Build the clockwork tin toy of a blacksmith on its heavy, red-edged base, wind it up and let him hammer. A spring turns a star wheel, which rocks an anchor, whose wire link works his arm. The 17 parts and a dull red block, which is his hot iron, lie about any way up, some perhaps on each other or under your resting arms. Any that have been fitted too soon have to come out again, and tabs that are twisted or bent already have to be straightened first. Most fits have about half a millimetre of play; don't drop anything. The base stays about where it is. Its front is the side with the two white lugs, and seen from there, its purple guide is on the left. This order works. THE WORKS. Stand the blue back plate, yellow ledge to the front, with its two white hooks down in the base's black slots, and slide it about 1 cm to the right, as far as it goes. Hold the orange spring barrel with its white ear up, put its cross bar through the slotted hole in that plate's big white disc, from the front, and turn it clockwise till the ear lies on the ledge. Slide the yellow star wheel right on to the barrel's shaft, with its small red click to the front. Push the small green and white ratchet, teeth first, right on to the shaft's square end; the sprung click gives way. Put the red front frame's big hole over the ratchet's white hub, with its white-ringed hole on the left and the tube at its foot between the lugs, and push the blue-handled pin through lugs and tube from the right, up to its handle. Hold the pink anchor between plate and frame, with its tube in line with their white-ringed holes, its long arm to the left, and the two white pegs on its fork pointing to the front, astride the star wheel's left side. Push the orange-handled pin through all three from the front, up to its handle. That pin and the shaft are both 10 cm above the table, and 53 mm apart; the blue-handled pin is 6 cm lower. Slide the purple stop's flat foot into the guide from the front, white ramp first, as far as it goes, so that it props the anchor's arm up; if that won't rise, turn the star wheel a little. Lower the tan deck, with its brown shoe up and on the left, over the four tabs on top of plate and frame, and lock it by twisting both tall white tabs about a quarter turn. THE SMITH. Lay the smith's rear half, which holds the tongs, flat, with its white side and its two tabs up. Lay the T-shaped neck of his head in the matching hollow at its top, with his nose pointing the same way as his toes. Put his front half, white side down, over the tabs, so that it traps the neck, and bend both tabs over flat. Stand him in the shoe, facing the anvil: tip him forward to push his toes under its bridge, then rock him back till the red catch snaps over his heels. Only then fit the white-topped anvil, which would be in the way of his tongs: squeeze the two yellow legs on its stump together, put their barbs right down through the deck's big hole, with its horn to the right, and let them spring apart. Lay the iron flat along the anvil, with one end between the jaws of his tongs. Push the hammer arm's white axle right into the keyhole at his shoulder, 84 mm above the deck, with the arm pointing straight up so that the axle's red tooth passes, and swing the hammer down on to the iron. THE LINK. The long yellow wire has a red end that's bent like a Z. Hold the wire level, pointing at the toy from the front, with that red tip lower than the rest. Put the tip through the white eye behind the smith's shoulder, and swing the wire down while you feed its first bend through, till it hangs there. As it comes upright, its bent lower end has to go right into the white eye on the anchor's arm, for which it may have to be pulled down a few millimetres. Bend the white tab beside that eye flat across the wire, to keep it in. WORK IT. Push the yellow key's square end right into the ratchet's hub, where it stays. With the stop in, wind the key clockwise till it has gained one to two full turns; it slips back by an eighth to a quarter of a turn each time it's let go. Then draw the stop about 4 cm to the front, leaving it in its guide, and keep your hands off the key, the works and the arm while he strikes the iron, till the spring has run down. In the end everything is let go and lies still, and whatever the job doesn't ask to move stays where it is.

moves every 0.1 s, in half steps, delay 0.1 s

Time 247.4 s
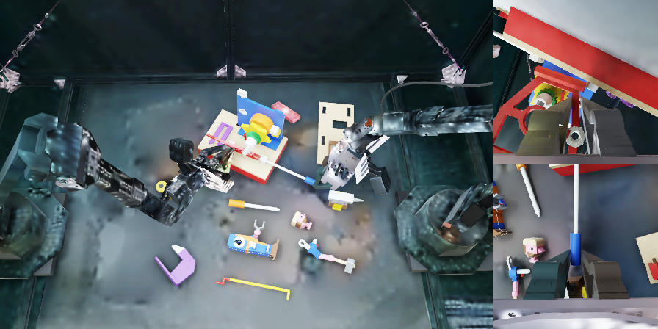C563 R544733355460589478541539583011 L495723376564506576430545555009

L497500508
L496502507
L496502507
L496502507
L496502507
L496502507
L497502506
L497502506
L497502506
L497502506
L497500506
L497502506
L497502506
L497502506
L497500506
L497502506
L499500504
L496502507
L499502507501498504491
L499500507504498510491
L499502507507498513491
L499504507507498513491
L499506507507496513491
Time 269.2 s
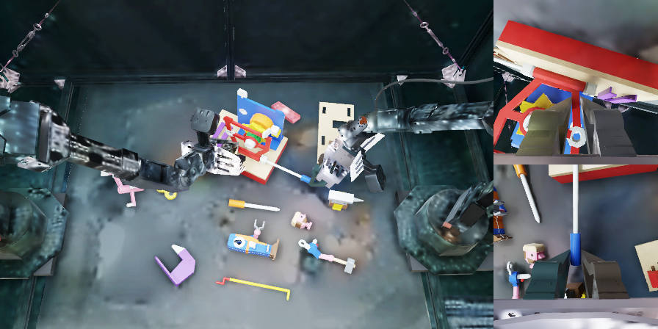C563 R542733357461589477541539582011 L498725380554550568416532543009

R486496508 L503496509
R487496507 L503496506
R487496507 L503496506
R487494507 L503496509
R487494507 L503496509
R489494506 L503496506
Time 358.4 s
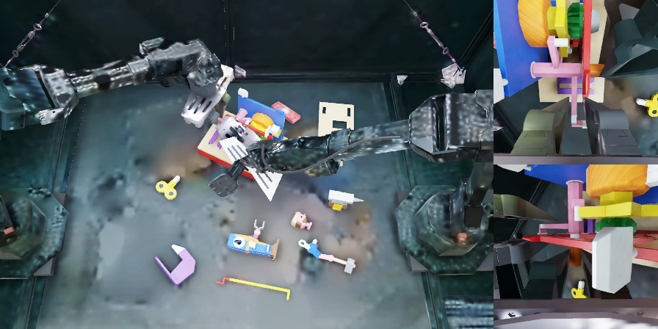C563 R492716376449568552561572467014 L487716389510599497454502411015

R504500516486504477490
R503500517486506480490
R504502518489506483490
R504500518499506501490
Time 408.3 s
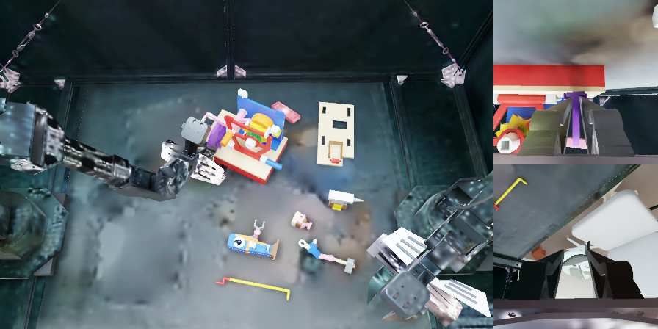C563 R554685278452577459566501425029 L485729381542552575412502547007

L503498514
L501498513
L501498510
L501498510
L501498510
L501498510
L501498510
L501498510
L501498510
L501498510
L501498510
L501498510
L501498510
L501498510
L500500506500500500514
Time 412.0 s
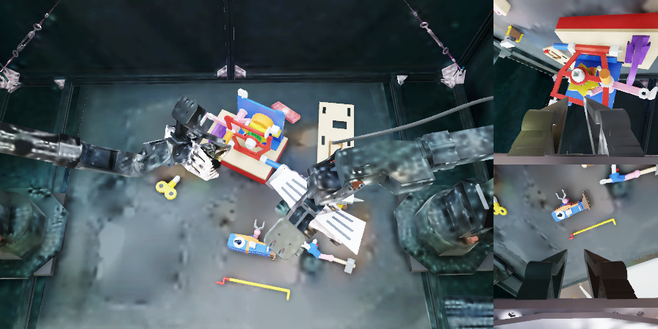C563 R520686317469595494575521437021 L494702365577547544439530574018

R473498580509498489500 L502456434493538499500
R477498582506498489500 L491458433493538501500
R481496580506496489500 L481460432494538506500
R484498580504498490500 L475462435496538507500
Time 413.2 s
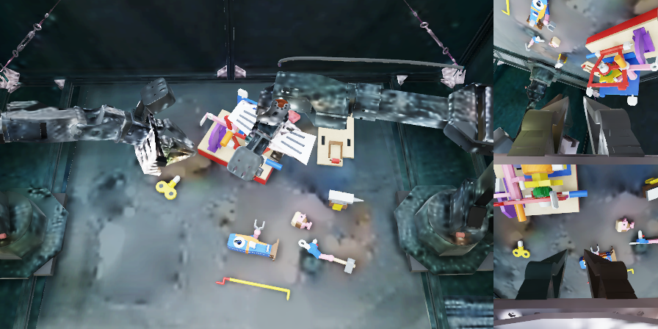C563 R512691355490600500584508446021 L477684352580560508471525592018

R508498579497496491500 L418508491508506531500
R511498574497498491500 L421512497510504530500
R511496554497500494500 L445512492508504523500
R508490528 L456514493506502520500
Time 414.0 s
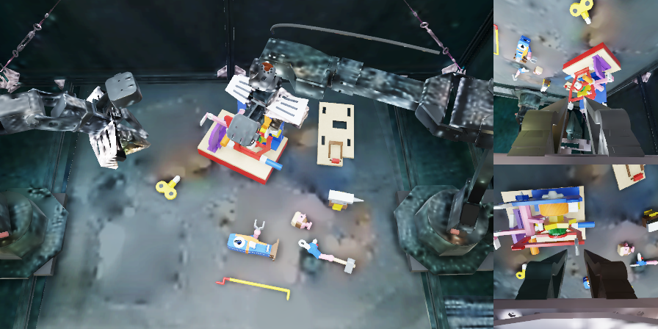C563 R514694371498600498585500448021 L457682357564575516466508594018

R504486501 L480514489500502511500
R504486501 L485514487500502511500
R501488501 L486514486500502511500
R501490501 L486514486499502510500
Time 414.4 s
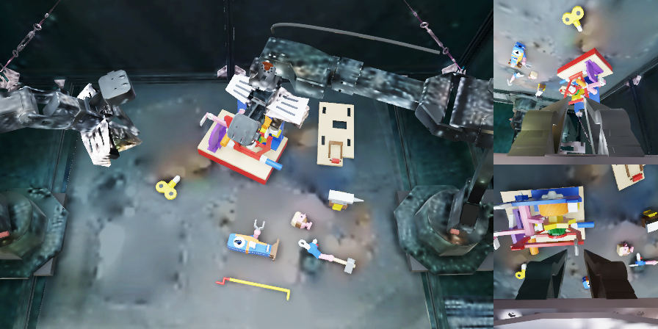C563 R514693371499600497585500448021 L453682358561577519464505593018

R501492499 L486512486499504510500
R500494500 L492514486497504508500
L496514484499504507500
L500514483499506507500
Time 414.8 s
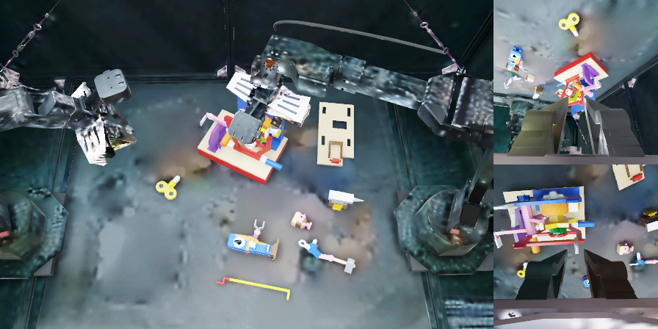C563 R514692371498600498585501448021 L450682359559578520463504593018

L502514482497506506500
L503514480497506506500
L504514482497506506500
L504512482499506504500
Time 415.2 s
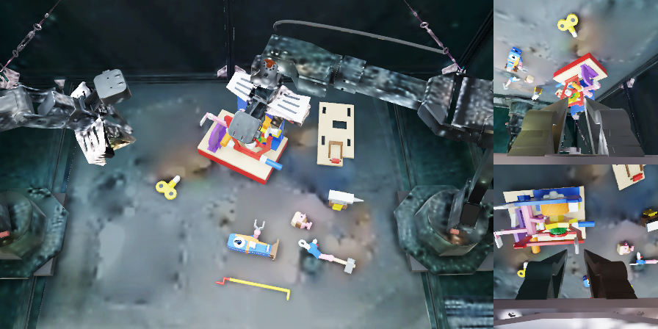C563 R514692371497600498585501448021 L450683359558579520463503593018

L504510487
L501506493
hold
hold
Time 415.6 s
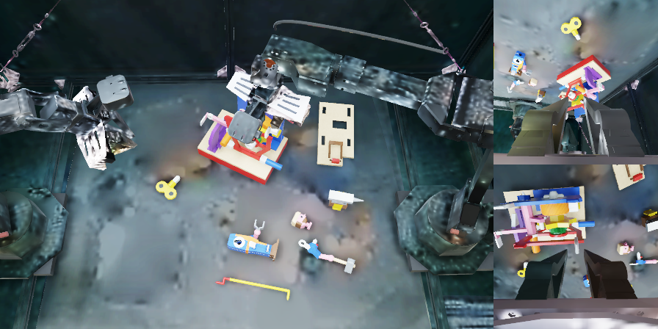C563 R514692371497600498585501448021 L450684357557580519465503594018

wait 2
R500512500
R500522500
R501522499
R506526497
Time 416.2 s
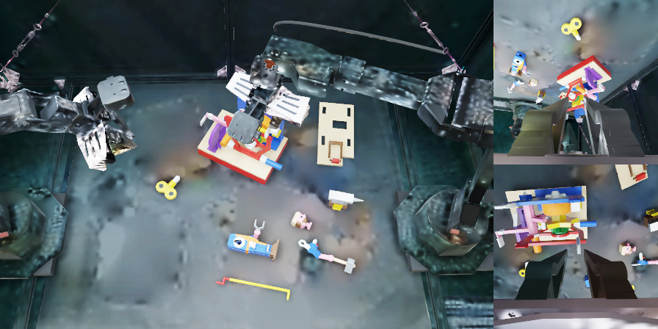C563 R513693371496600498585502448021 L450684357557580519465503594018

R506528497
R506530497
R506530497
R507532496
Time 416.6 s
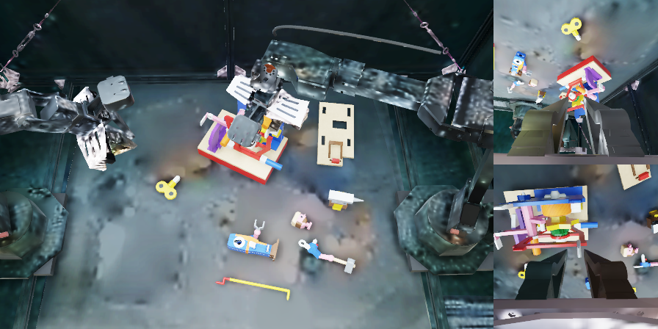C563 R513695371496600498585503448021 L450684357557580519465503594018

R506530497
R506528497
R507524496
R507520496
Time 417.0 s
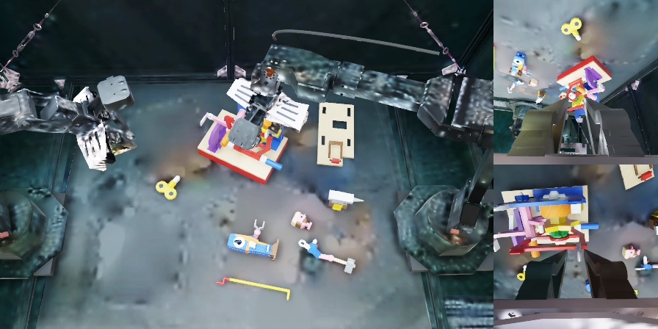C563 R513698371495600498585503448021 L450684357557580519465503594018

R506518497
R506516497
R506516497
R506516497
R506512497
R504512499
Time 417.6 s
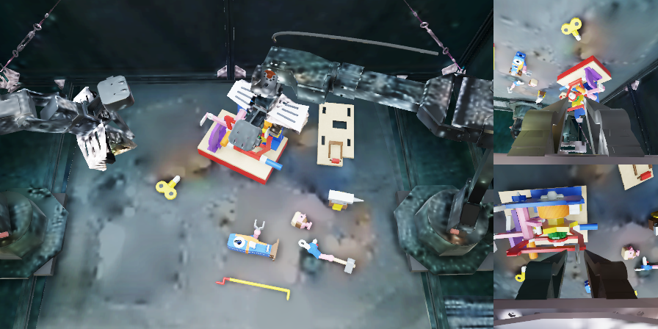C563 R514699371496600498585502448021 L450684357557580519465503594018

R501506499
R500504500
hold
hold
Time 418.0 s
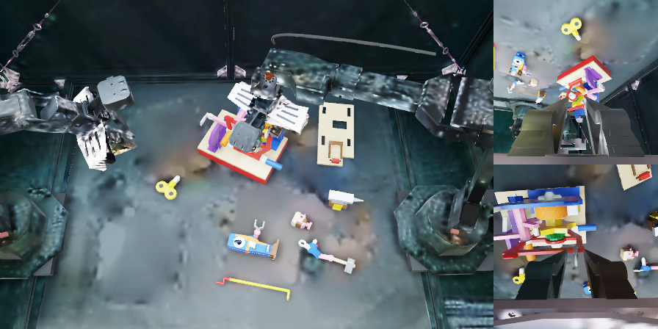C563 R514700371497600498585501448021 L450684357557580519465503594018

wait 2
R500498500500500500479
R500500500501500499479
R500500500501500499492
hold
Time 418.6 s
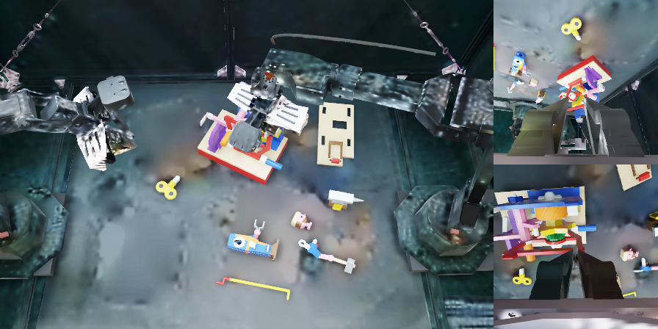C563 R514700371498600498585501448004 L450684357557580519465503594018

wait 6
R499498501499514501497
R499498501499530501497
R500500500500538500497
R499500499499538501497
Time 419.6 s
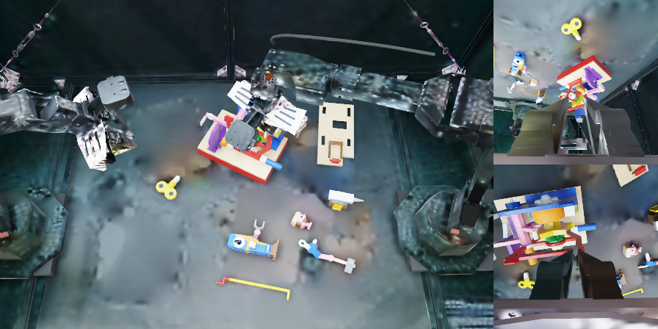C563 R514700371498600498579501438004 L450684357557580519465503594018

R499500499500538500497
R499500499500538500497
R499498501500538500497
R499498499499538501497
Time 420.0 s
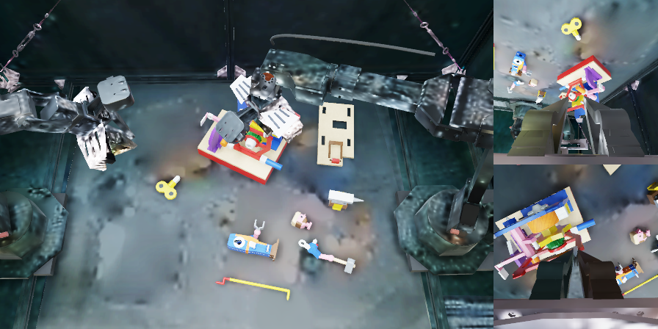C563 R514700371497600499560501420004 L450684357557580519465503594018

R497498500499538501497
R499500501499538501497
R499500499499538501497
R500500500499540501497
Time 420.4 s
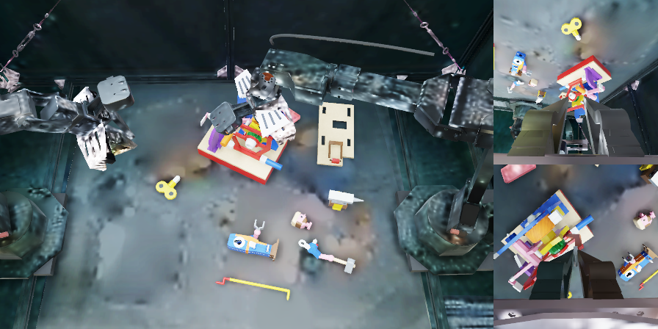C563 R514700371497600500539501408004 L450684357557580519465503594018

R500500500497540500497
R499498501499540501497
R499500501497540500497
R499498501499540501497
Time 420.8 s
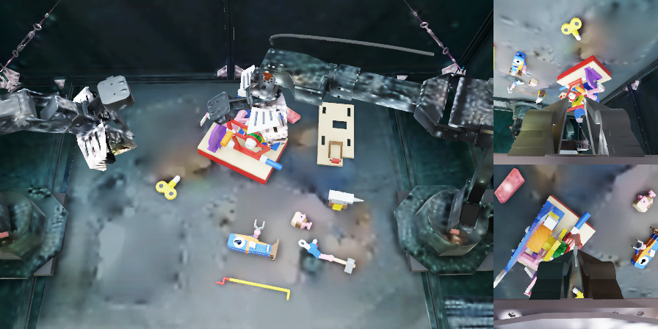C563 R514700371497600500514501401004 L450684357557580519465503594018

R499498501499540501497
R499500501499540501497
R499500501499540501497
R500498503499540501497
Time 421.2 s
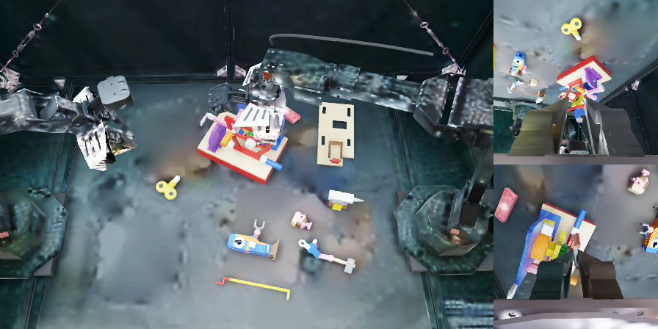C563 R514700371498600501488501401004 L450684357557580519465503594018

R499500501499538501497
R499500501499538501497
R500500503497540500497
R500500503497540500497
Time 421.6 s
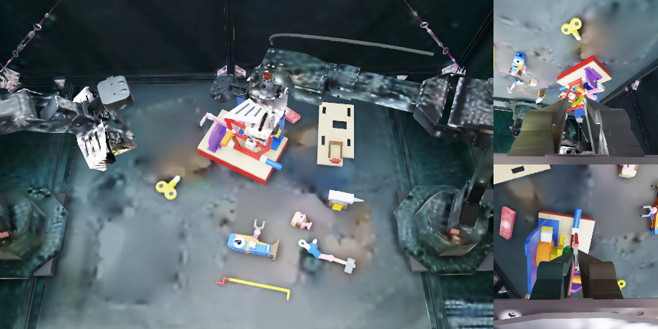C563 R514700371498600501464500407004 L450684357557580519465503594018

R499498501499526501497
R499498501499510501497
hold
hold
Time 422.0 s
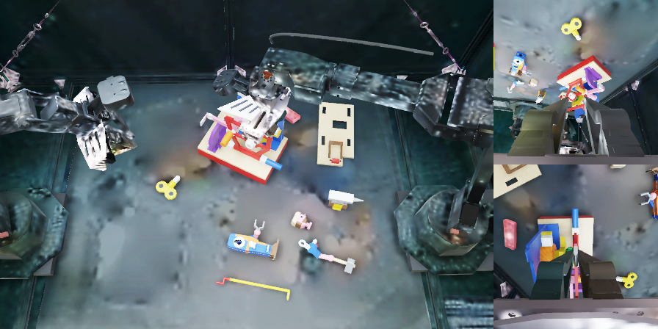C563 R514700371498600501451500413004 L450684357557580519465503594018

hold
hold
hold
hold
hold
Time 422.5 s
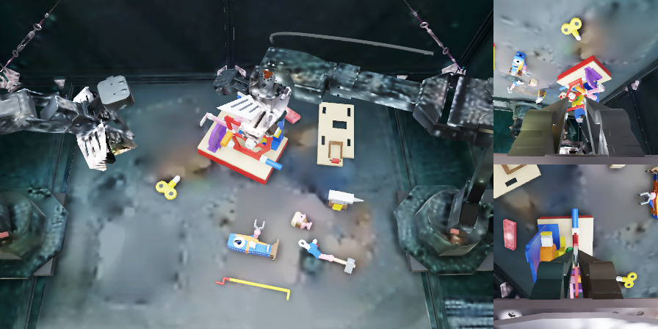C563 R514700371498600501451500413004 L450684357557580519465503594018

hold
R500500500500500500514
R501498499500500500511
R500498500500500500508
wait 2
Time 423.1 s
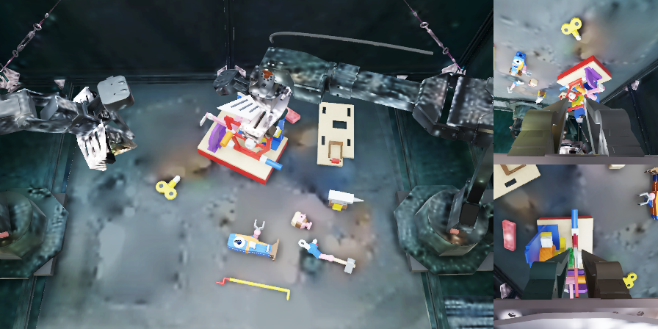C563 R514700371498600500451499413014 L450684357557580519465503594018

hold
R503468500501498499540
R504438501500496500540
R517444509501480501527
R528464517503466503508
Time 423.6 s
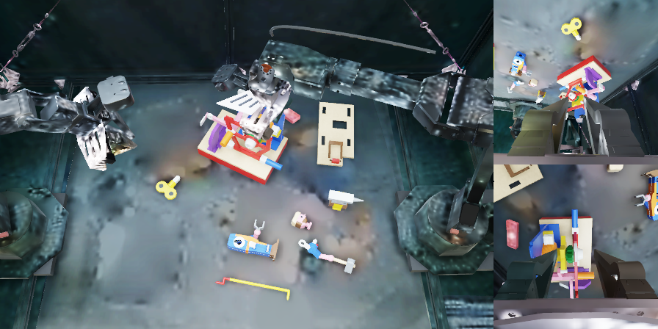C563 R514696371499600500451500413047 L450684357557580519465503594018

R537476523503460503500
R542484523503458503500
R545492520501458501500
R545494517501458501500
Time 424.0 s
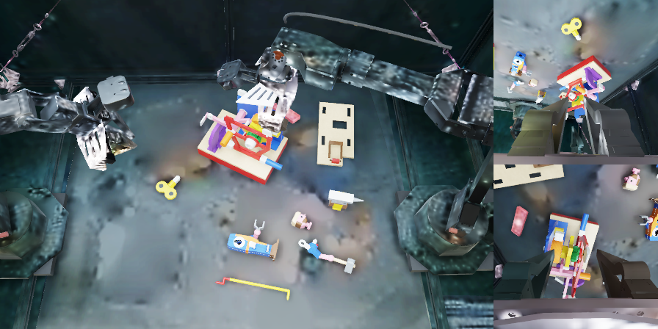C563 R519692374498600500478500403054 L450684357557580519465503594018

R544496516501458499500
R545496514501458499500
R545498514501458499500
R544498513501458501500
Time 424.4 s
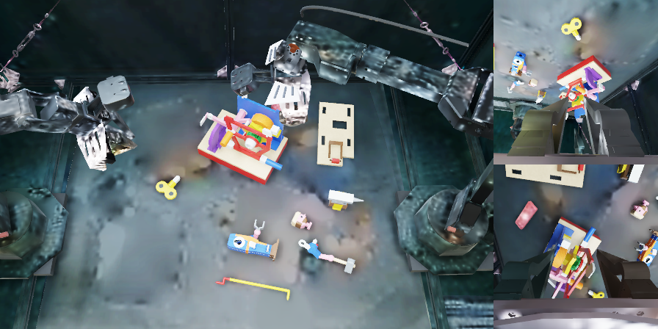C563 R526691377498600500505500400054 L450684357557580519465503594018

R544498513501460501500
R544498510500458500500
R545502509500458500500
R545502509500458500500
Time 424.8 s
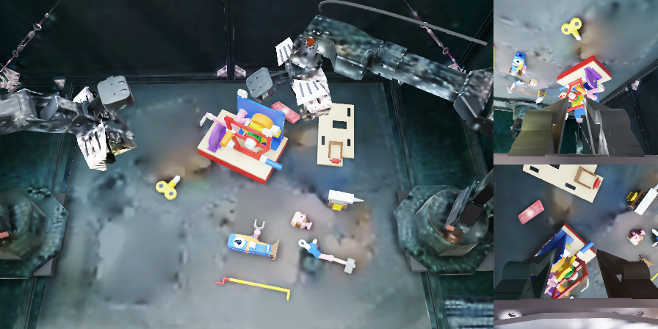C563 R533691380497600500533501405054 L450684357557580519465503594018

R544502505500458500500
R542504503501458499500
R542506503501458499500
R544508505500458497500
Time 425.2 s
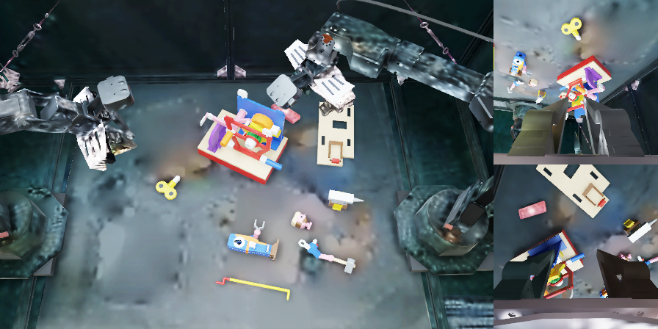C563 R540690382497600500557501418054 L450684357557580519465503594018

R540518509499458499500
R535526513499460499500
R528546523499460499500
R521564530499462499500
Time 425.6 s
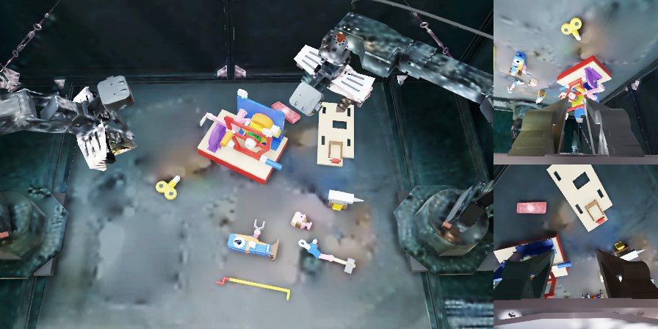C563 R545693384497600500578502437054 L450684357557580519465503594018

R515558524497474497500
R513566524497478497500
R513574527497476497500
R514584531497472497500
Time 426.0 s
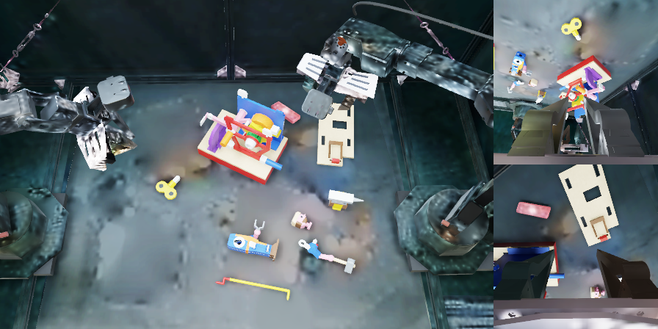C563 R547701390497600500588503453054 L450684357557580519465503594018

R518588530496472496500
R520588528496474496500
R521584524497476497500
R520564514497484497500
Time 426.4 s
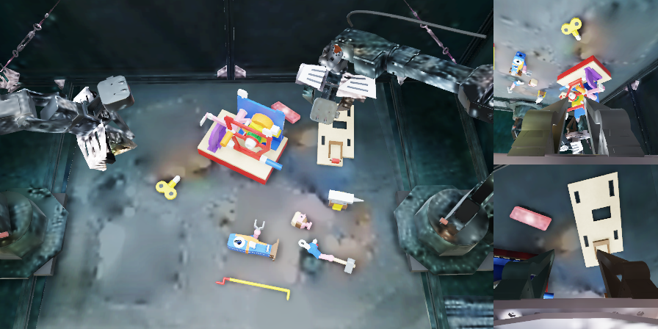C563 R549714397497600500595503469054 L450684357557580519465503594018

R520554509497486497500
R518552504496486496500
R520550503496486496500
R518544502496490496500
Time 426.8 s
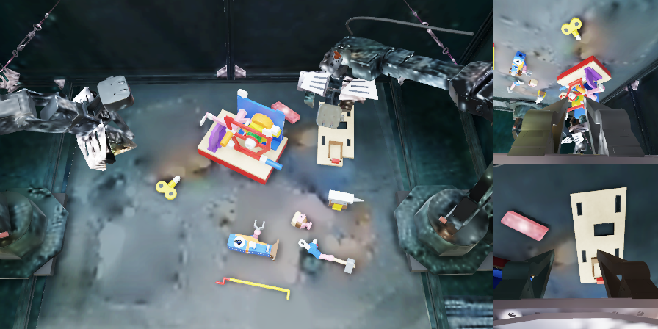C563 R551721400497600500597503478054 L450684357557580519465503594018

R518538499496492496500
R517532497497492497500
R516530496497492497500
R516528496496494496500
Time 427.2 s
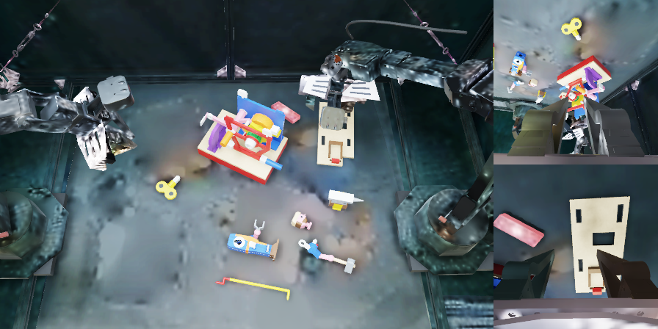C563 R552726401497600500599503484054 L450684357557580519465503594018

R517530494496494496500
R516528496496494496500
R514522494496496496500
R513518490496498496500
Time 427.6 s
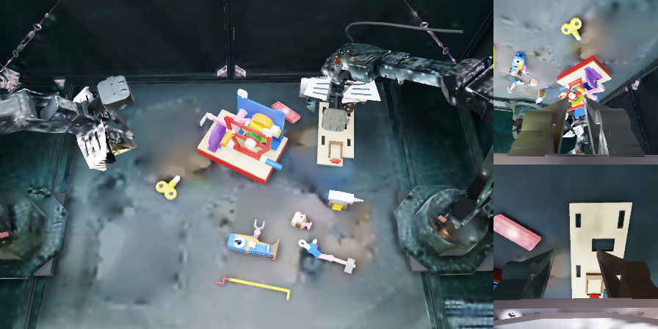C563 R553729403497600500599503488054 L450684357557580519465503594018

R511514489
R511512489
R511512489
R511512489
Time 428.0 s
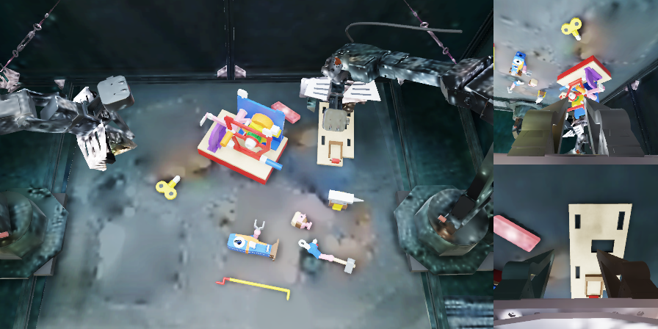C563 R553730403497600500599503488054 L450684357557580519465503594018

R509510492
R506506494
R503502497
hold
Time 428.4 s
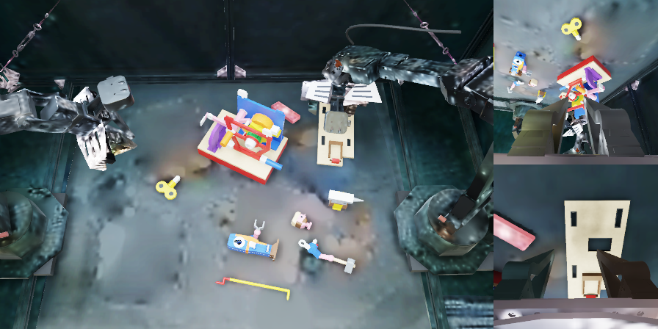C563 R554731401499600499599501489054 L450684357557580519465503594018

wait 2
R500516500
R500528500
R500532500
R499528501
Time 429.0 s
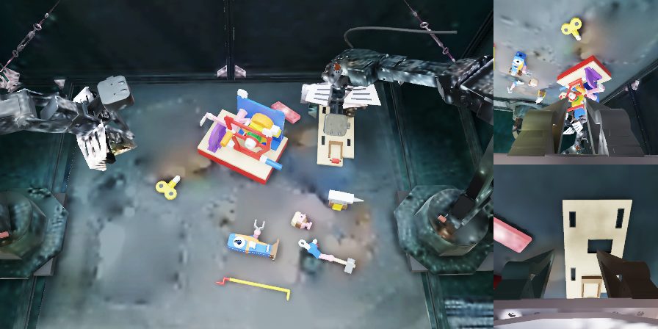C563 R555734401499600498599501489054 L450684357557580519465503594018

R499520501
R499516501
R499516501
R500516500
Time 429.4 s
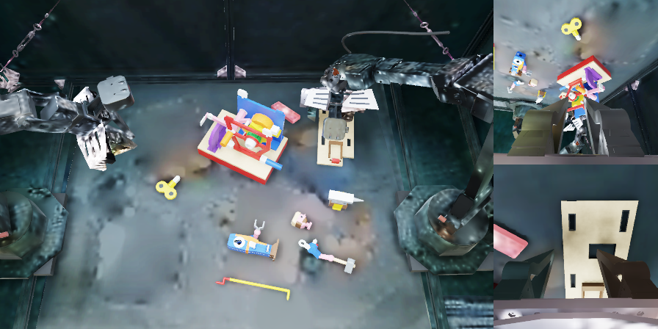C563 R555738401499600498599501489054 L450684357557580519465503594018

R500516500
R499514501
R499508501
hold
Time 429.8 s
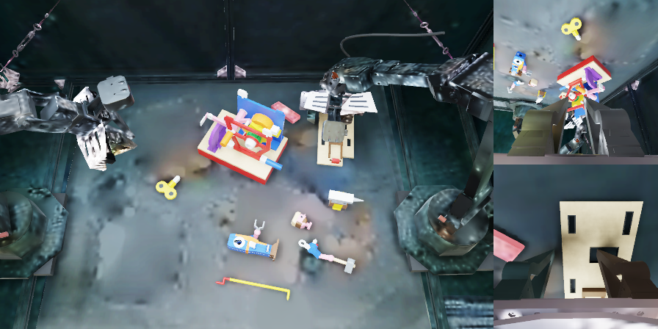C563 R555740401499600498599501489054 L450684357557580519465503594018

hold
hold
R500500500500500500460
R500500500500500500460
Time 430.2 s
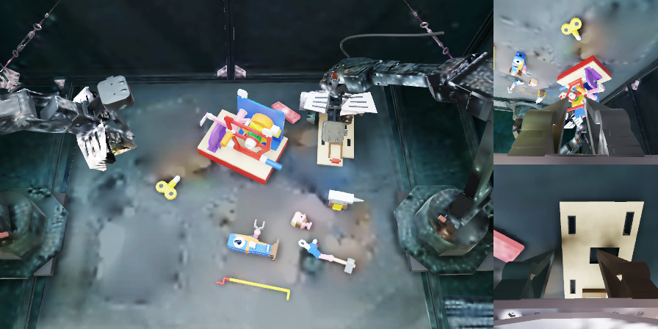C563 R555740401499600498599501489048 L450684357557580519465503594018

R499500501500502500460
R499500501500502500466
R499500501500500500466
R499500501500500500465
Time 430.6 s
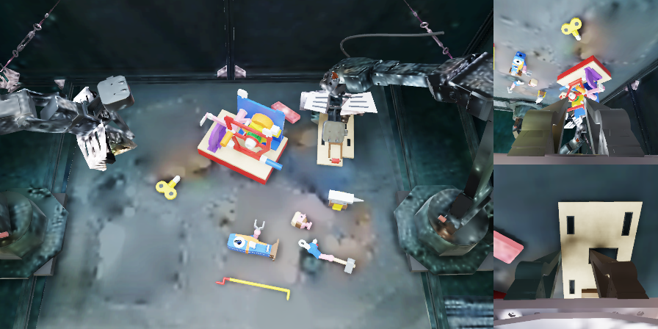C563 R555740401499600498599500489035 L450684357557580519465503594018

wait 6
R499472501
R500444500
R490408496500510503490
R479380496504520504490
R472372486504528504490
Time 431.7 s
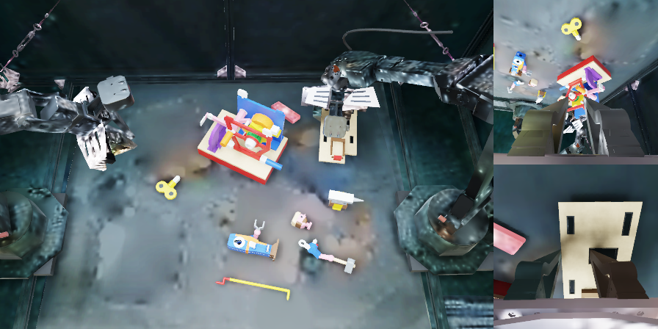C563 R555733400501600496599499484035 L450684357557580519465503594018

R466374474504534504490
R466374466503536503490
R468374462503536503490
R473372456504536504490
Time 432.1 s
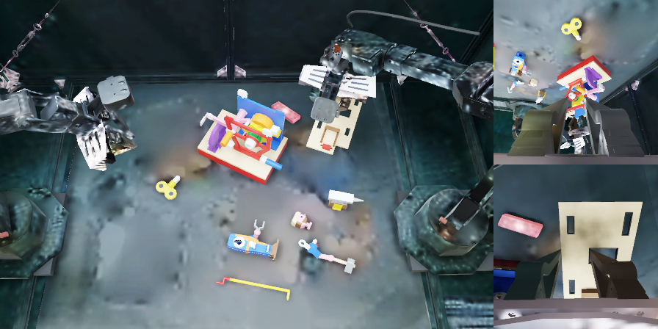C563 R551714396500600496592498461035 L450684357557580519465503594018

R479372450503538506490
R488372445503536506490
R495374443503536506490
R502374439504538504490
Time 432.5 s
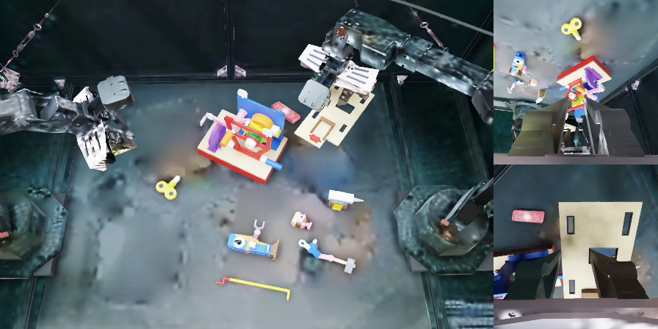C563 R549695388500600496579498438035 L450684357557580519465503594018

R506376435504538504490
R512382432501536504490
R516384434503536506490
R513400442501538504490
